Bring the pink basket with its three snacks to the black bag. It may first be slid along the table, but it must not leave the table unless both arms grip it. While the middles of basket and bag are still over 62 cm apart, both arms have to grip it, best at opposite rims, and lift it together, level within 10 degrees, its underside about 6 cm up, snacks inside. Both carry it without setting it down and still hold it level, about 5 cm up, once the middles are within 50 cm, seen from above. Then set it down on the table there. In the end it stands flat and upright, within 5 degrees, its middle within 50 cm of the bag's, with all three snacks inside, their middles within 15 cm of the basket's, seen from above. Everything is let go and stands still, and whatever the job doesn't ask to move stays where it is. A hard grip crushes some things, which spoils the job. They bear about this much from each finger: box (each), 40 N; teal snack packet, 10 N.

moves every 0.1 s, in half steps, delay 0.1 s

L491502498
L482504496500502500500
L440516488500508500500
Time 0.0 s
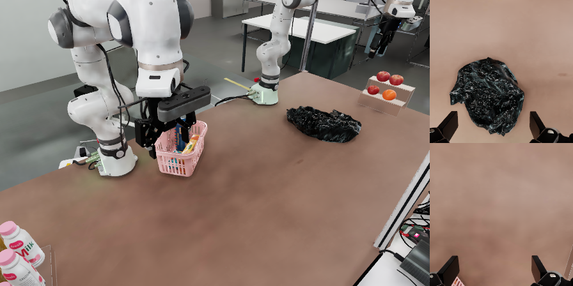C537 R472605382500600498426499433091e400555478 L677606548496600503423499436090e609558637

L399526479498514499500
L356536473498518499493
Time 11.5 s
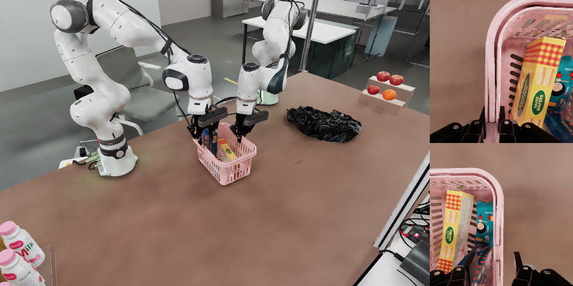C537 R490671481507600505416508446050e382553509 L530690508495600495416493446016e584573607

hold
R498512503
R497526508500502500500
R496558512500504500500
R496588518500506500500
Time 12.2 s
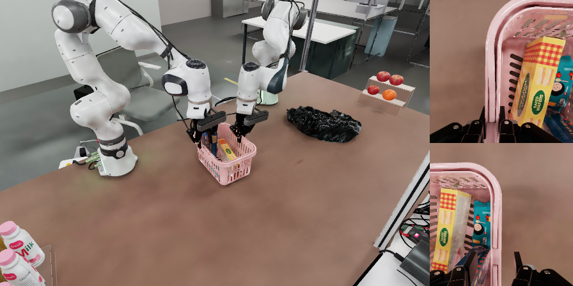C537 R489678482507600504416508447050e385553507 L530690507494600495416493447016e584573607

R507578513
R508552509
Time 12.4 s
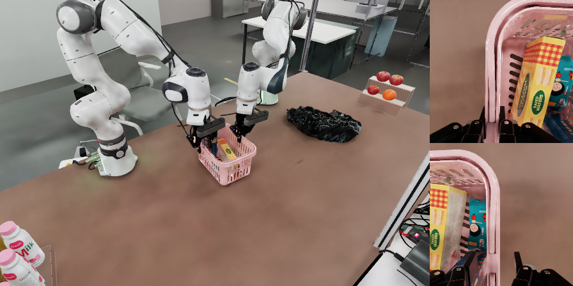C537 R489685483507600505415509447050e389552505 L530690507494600495416493447016e584573607

R509526505500504503460
R507510501499502502460
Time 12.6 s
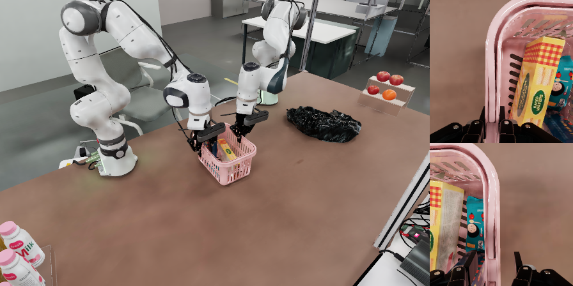C537 R489689484507600506415509448049e393552502 L530690507494600495416493447016e584573607

R508502499497502500460
R508498499497502500470
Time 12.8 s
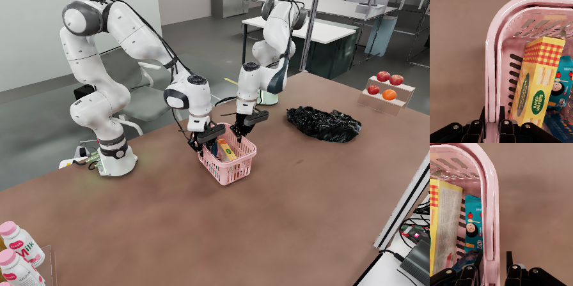C537 R489690484507600506415509448023e394552502 L530690507494600495416492447016e584573607

R504500498497502500484 L503504502
R504502498497502500484 L503504502
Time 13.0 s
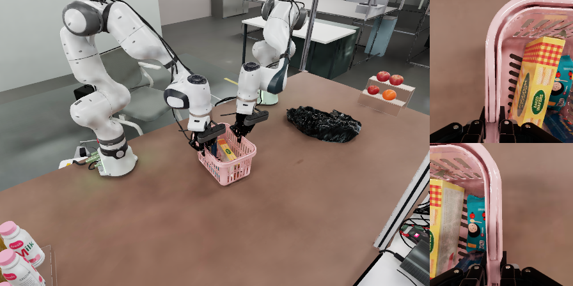C537 R489690484507600506415509448017e394552502 L530690507494600495416492447016e584573607

R504502498497502500484 L503504502
R504502498 L502504501
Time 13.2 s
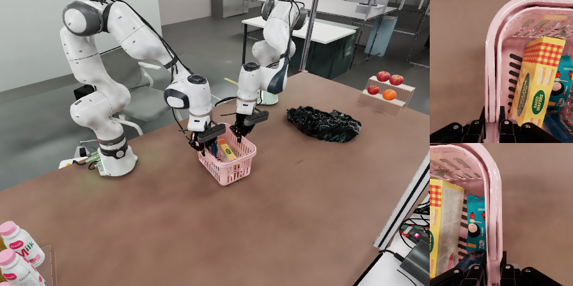C537 R489690485507600506415509449017e394552502 L530690507494600495416492447016e584573607

R504496498 L502496501
R504488498 L500490503
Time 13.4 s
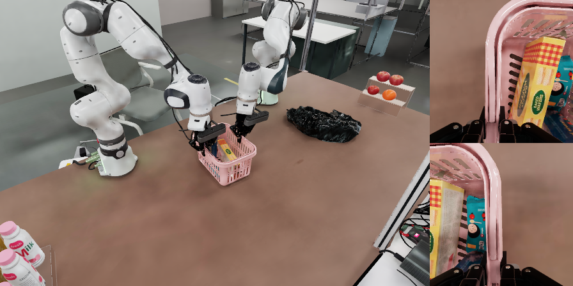C537 R489690484507600505414508449017e394552502 L530690507494600495416492447016e584573607

R504458498 L500462503
R504428498 L500434503501502498490
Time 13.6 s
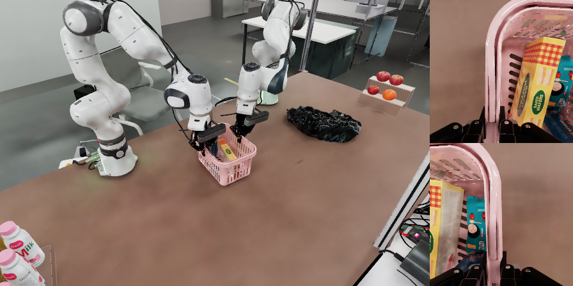C537 R490690484507600505414508449017e394552502 L530690507494600495416492447016e584573607

R501396498 L500404503
R500370500 L498380503500504500490
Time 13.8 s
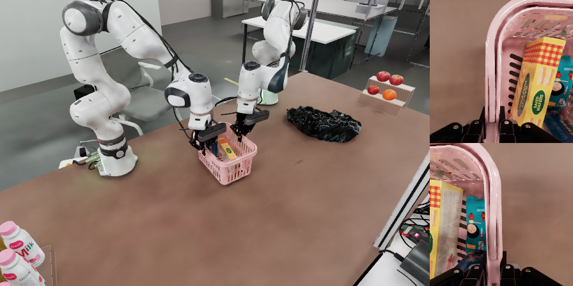C537 R490688484506600505414508449017e393552503 L531687507494600496416493447016e584572607

R499380502 L495392506
R496400505 L493414509
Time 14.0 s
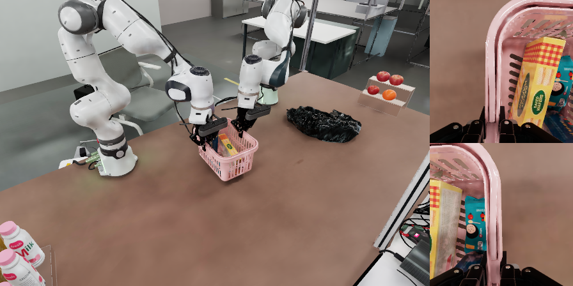C537 R490680483505600504414507450017e389552506 L531679506495600496416493447016e584570609

R494436508 L492450514
R494462511 L490476515
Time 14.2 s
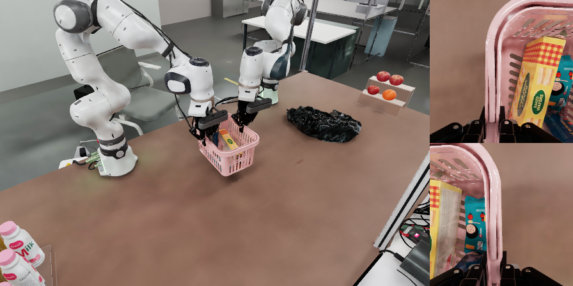C537 R491674483506600503414507449017e385553508 L531673505495600495416493447016e584569611

R495478509 L492490514
R497482510 L494494513
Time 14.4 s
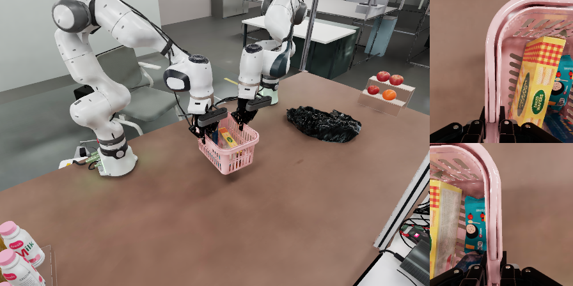C537 R490672483506600502414506449017e383553509 L531672505495600495415493447016e584568612

R497482510 L494494513
R497482510 L494494513
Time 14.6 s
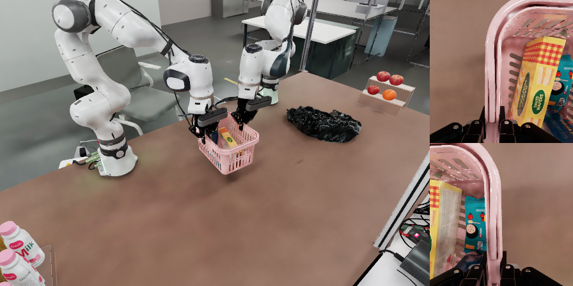C537 R490672483506600503414506449017e383553509 L531672506495600495415493447016e584568612

R498482509 L496494512
R501482506 L498494509
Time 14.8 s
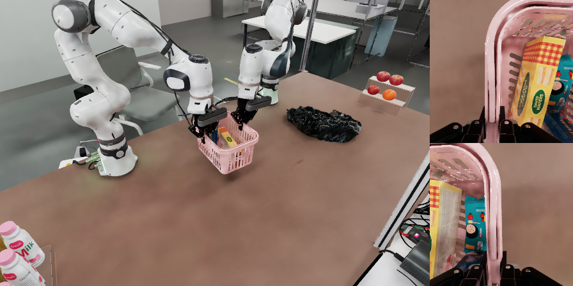C537 R490672484505600503414506450017e383553509 L531671506494600496415493447016e584568612

R503484502 L499496507
R506488499 L501500506
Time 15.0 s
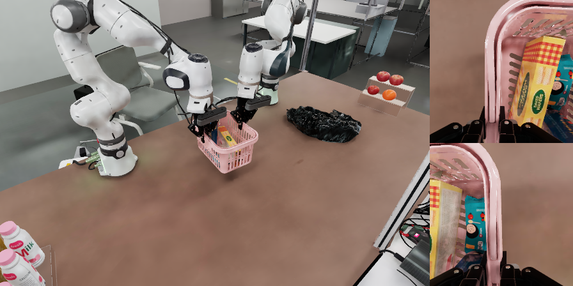C537 R489671484506600504414507450017e382553509 L530670507494600496415493448016e584568612

R506494499 L501506506
R504498498 L502510504
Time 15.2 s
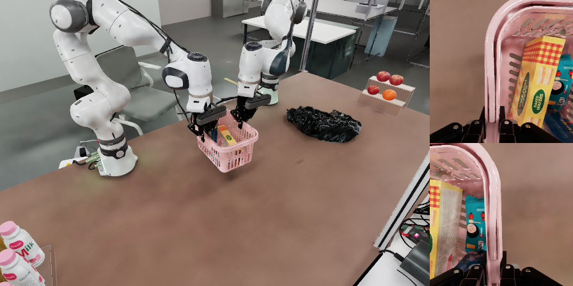C537 R489670484506600505414508450017e381553510 L530670507494600496415493448016e584567613

L500510503
L502510501
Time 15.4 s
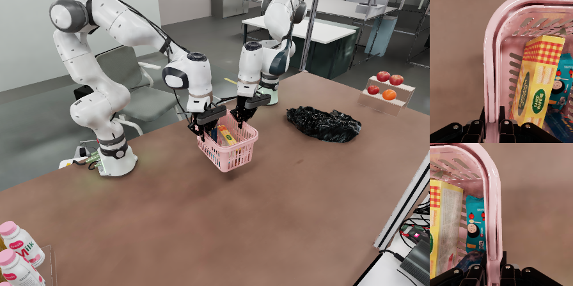C537 R489670484507600505414508449017e381553510 L530670507494600496415493448016e584567613

L501508498
L501506498
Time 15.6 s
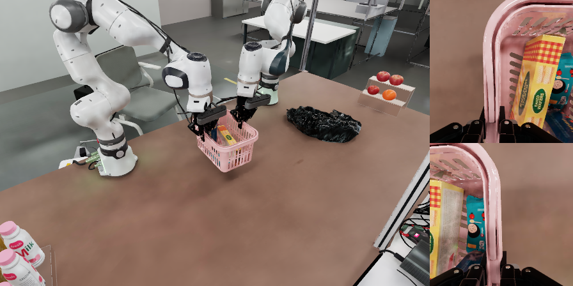C537 R489670484507600505414508449017e381553510 L530670507494600496415493448016e584567613

L502506497
L502504497
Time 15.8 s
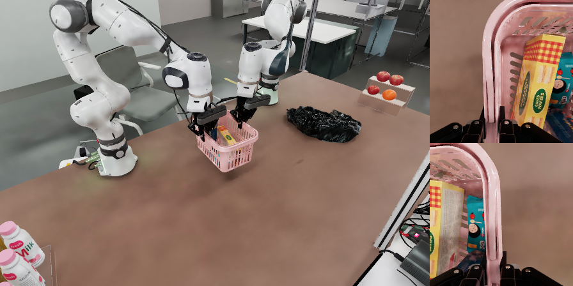C537 R490670484507600505414508449017e381553510 L530670508494600496415493448016e584567613

L502502497
L502502497
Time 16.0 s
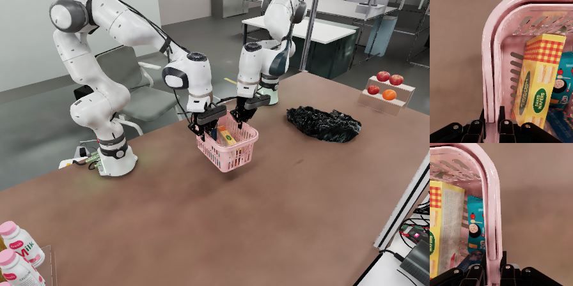C537 R490670484507600505414509449017e381553510 L530671508494600496415493448016e584567613

L501500496
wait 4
R505502504 L506500499
R508502506 L510500503
R534502522 L535500517
R560502537 L560500534
R595502560 L597500558
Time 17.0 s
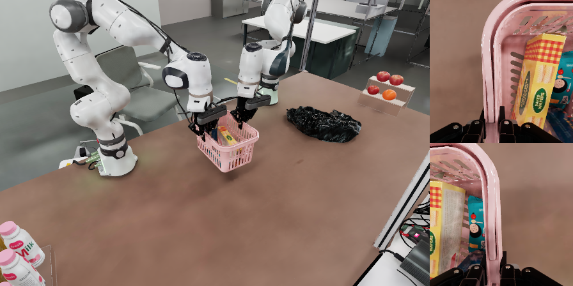C537 R491670485508600505415509449017e382553510 L531671508494600496414493449016e585567614

R624502575 L623498577
R644504586 L641496589
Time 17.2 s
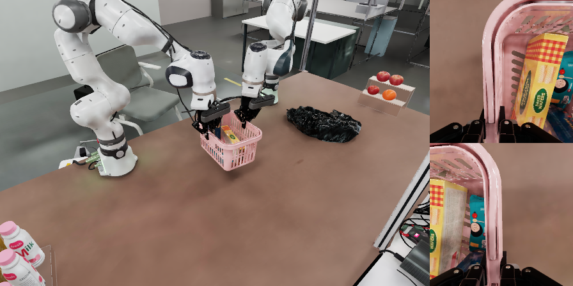C537 R496669488508600504414509449017e385553508 L536671511493600497414492449016e586565617

R653506590 L649496595
R656508590505498504490 L650496598
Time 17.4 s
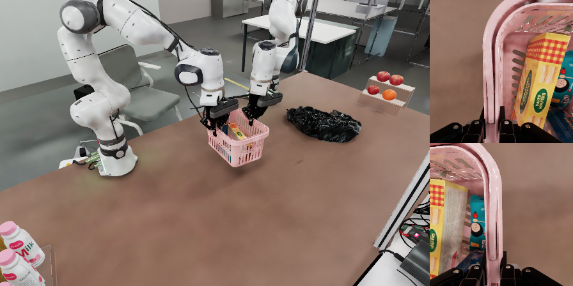C537 R505669494509600502414509449017e392553505 L546671516492600497414492449016e587561623

R653510590506498505490 L650498598
R651510589506498505490 L648498597
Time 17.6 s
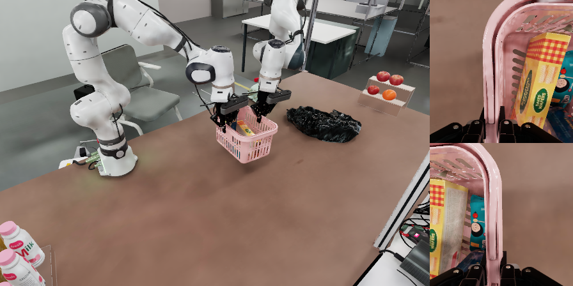C537 R515669500509600502415509449017e401553500 L556671522492600497414492449016e588557631

R647508591505500507490 L644498596
R637508588505500507490 L635496591
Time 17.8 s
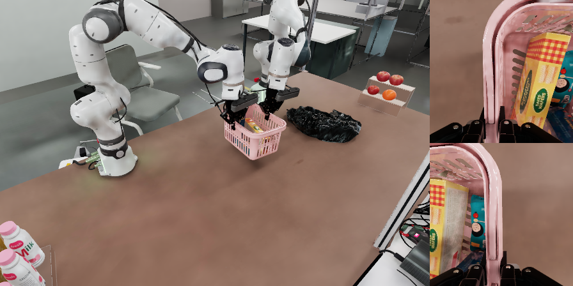C537 R525669506510600503415510448017e410556495 L566671528492600497415492448016e587555638

R628508583505502507490 L625496586
R605512567504502508490 L602498571
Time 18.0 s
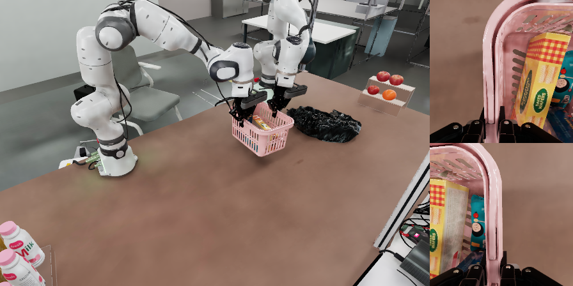C537 R535669512509599504415510448017e419559491 L575671534492600497415492448016e587553644

R585516554502502507490 L583502556
R557532535501502506490 L554518538
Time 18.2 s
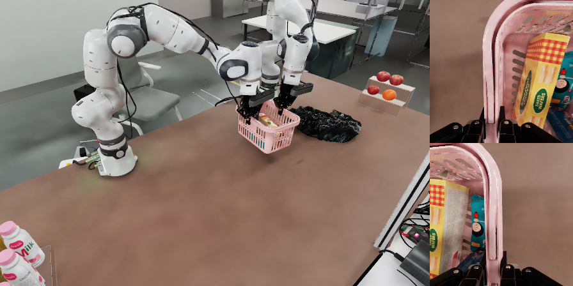C537 R542669516509599505415510448017e427563489 L583671539493600497415492448016e586552648

R535546523501502506490 L534532524
R518568512498504506490 L517552514
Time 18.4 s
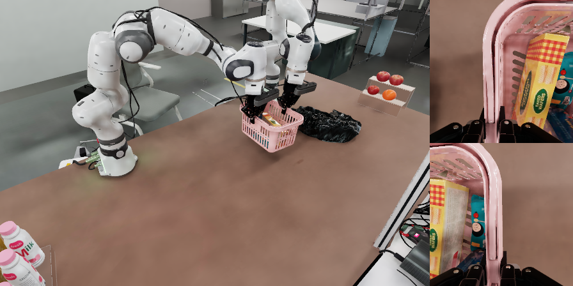C537 R546671519509599505415510448017e431566489 L587673542493600497415493448016e586552650

R509582507499504504490 L509566507
R505594504499504504490 L506574502
